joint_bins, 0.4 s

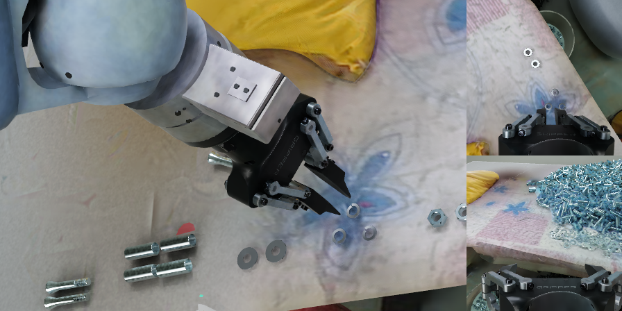R joints -112 77 72 135 20 -33 -39, 297 -330 111, 78 23 -58, 26 -96 -3, 103. L joints 128 70 -67 -92 -38 14 44, 462 118 28, -1 -1 -100, -83 56 0, 15. Camera 109 -233 710, 46 49 -74, 4 -84 -54

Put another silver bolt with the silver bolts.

128 128 128 128 128 128 128 255 128 116 136 143 132 113 134 27
